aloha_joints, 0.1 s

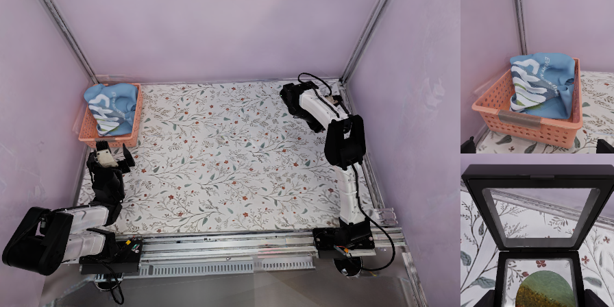R joints 20 136 116 -81 50 95, 443 -395 111, 13 -76 -64, -97 -24 9, 69. L joints -15 72 6 60 -31 1, 322 401 156, 96 26 -8, 26 -97 -6, 94. Camera -180 9 995, 49 -3 -87, -5 -100 0
[-0.259, 1.261, 0.103, 1.040, -0.548, 0.011, 1.00, 0.341, 2.371, 2.033, -1.420, 0.865, 1.658, 0.73]

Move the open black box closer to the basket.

[-0.259, 1.261, 0.103, 1.040, -0.548, 0.011, 1.00, 0.430, 2.238, 1.833, -1.249, 0.861, 1.617, 0.68]
